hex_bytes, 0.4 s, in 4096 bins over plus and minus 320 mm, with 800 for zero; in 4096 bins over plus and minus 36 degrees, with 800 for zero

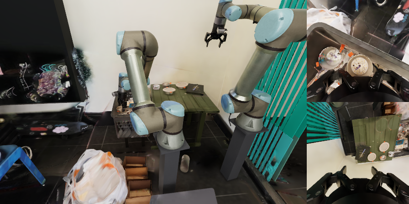R 459 182 1206, 2 95 31, -100 0 8, 88. L -280 695 1115, -14 98 -10, -54 1 84, 83. Camera 603, 0 49 87, 100 0 0

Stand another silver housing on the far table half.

8008008008008008000004577DC5467E87D87E5849
